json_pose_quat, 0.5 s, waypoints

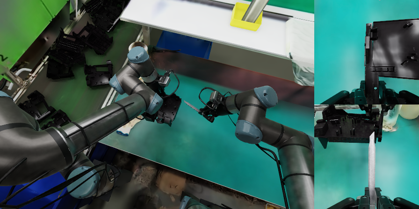R 464 -98 187, 1 47 -88, 100 -8 -3, 13. L 502 124 155, 0 -35 -94, -99 13 -5, 28. Camera 134 31 915, 37 12 -92, 31 -95 0
{"right": {"position": [0.464, -0.098, 0.187], "rotation": [0.173, -0.714, -0.657, -0.168], "gripper": 0.013}, "left": {"position": [0.502, 0.124, 0.155], "rotation": [0.119, 0.647, -0.741, 0.135], "gripper": 0.028}}

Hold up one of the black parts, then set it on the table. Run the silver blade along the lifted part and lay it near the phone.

{"right": {"gripper": 0.000}, "left": {"position": [0.505, 0.119, 0.153], "rotation": [0.121, 0.656, -0.733, 0.137], "gripper": 0.000}}
